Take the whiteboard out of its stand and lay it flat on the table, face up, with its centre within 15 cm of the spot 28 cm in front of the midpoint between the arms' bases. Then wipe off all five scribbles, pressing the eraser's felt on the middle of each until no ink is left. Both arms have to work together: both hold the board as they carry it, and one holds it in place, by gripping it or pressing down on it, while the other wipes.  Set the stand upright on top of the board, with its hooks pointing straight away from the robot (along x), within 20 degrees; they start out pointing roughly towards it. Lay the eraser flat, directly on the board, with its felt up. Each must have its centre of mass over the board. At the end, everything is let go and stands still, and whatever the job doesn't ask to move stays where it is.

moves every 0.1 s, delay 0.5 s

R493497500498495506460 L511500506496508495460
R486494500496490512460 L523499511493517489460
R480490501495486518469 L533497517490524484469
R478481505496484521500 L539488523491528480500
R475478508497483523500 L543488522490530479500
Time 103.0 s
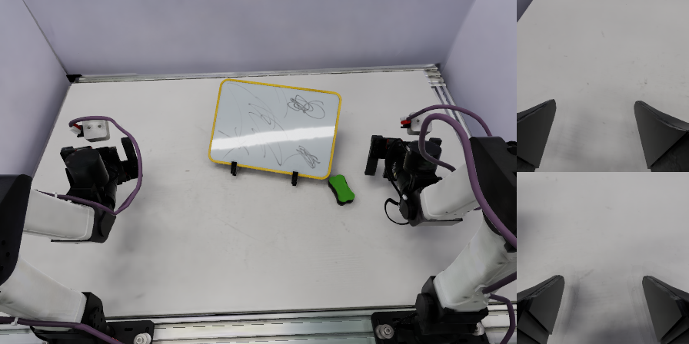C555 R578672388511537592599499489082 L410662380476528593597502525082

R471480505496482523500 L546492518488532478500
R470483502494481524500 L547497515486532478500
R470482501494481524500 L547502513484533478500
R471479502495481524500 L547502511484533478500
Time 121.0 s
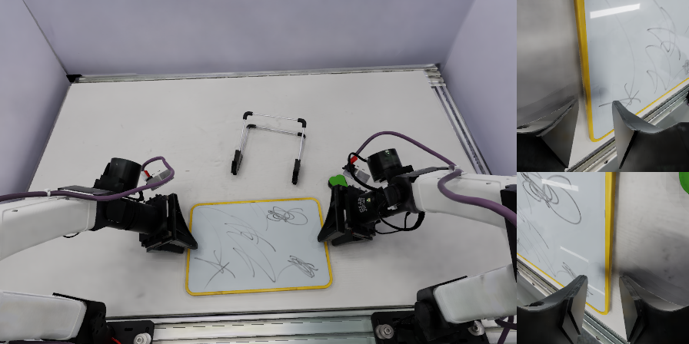C555 R533679336441580512581559502036 L458679331559579516580440505029

R513484550510492476500 L533486523495509471500
R511487547510492479500 L529488516498507475500
R505488537509493485500 L523490509501504480500
R500488530509494490500 L520492511504502482500
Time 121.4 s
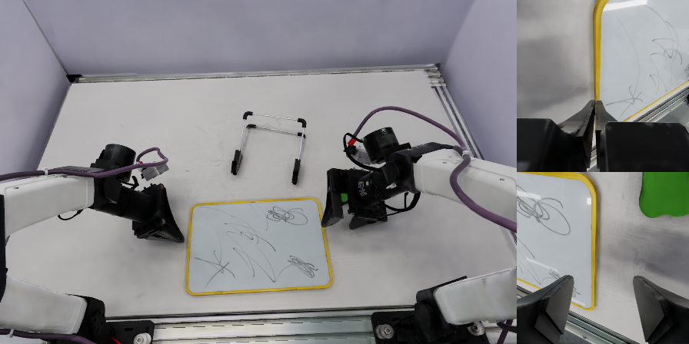C555 R540672345463591519593536510062 L455677337559580510580441508000

R494490519506496497500 L518493512505501484500
R489491512505498501500 L516495512505500486500
R485491508504499505500 L513499510504500488500
R483492506503499507500 L511502508504500490500
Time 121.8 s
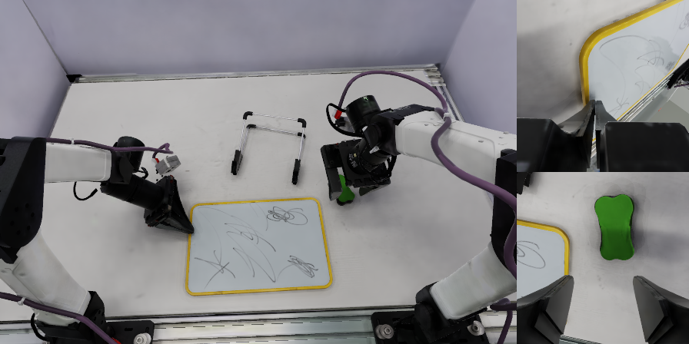C555 R546669361488596527598507520062 L459680342570572497571431510000

R481492506503499508500 L510505507504500492500
R480492506503500509500 L509508506504500494500
R481492506503500509500 L507508505503500495500
R484494505502500508500 L506508504503500497500
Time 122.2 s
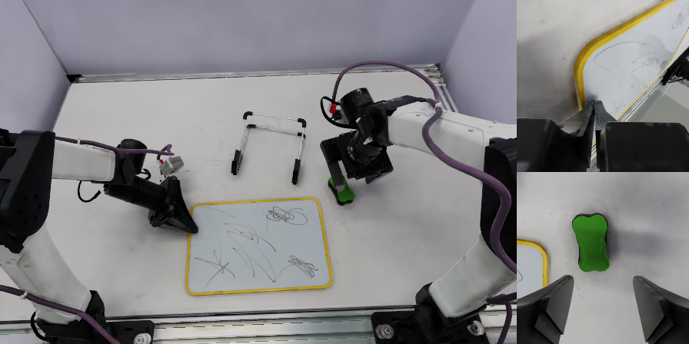C555 R549668365499595530597494524062 L461681343575566497566425508000

R489495505502501506500 L505508504503500498500
R493496504502501504500 L504508503503500499500
R496497503 L504508504503500499500
R499498502 L504508504503500499500
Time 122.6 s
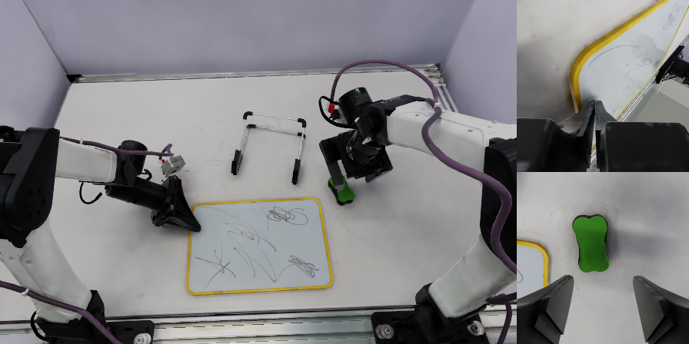C555 R548667366497595531597495525062 L463681344579561498561421508000

L504508503503500499500
L503508503503500499500
L503508503503500499500
L504508503
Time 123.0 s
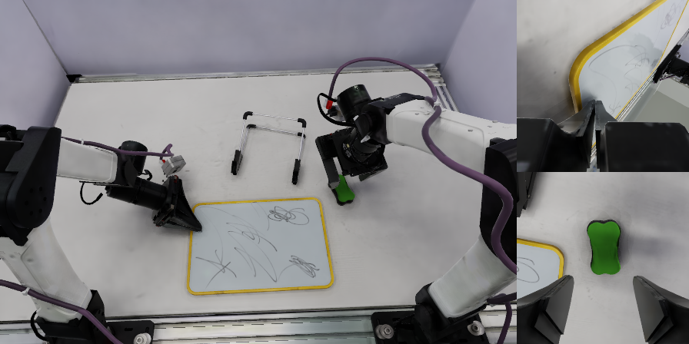C555 R545666366492595532597500525062 L463681344580561498560421508000

L504508503
L504508503
L503508503
R502510502500498500500 L503508503
R503518504500496500500 L504508503
R503521504500496500500 L503508503
R504528500498496499500 L504508503
R506533497496497498500 L503508503
R506533495496497498500 L503508503
R506529495496498498500 L503508503
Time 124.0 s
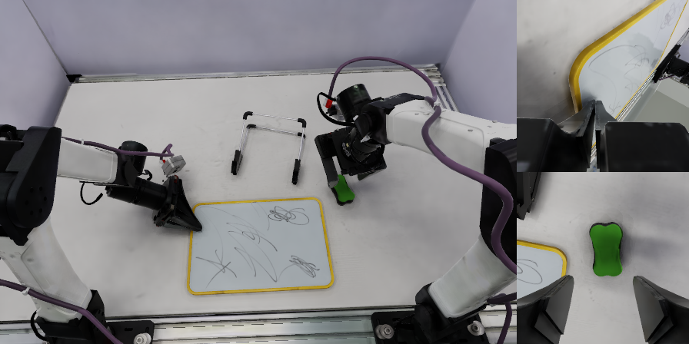C555 R544666367492594533597500525062 L463681344580560498560421508000

R506525495496498499500 L504508503
R506524495496499499500 L504508503
R506525493496499499500 L503508503
R506527491495499498500 L503508503
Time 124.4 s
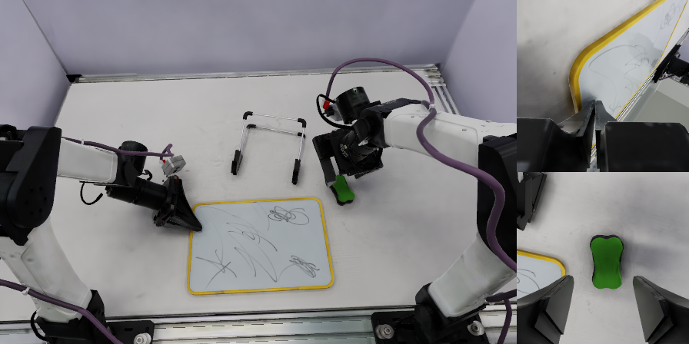C555 R544670370490593535596500528062 L463681344580560498560421508000

R506526491495499498500 L503508503
R506523492495499498500 L503508503
R506520491495499498500 L503508503
R506518491495499498500 L504508503
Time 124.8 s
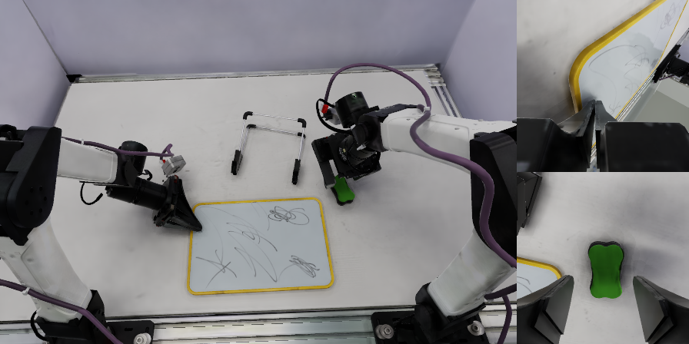C555 R544673370489593536596500529062 L463681344580560498560421508000

R506517490495499498500 L503508503
R506518490495499498500 L503508503
R506515490495499498500 L503508503
R504509494497500499500 L503508503
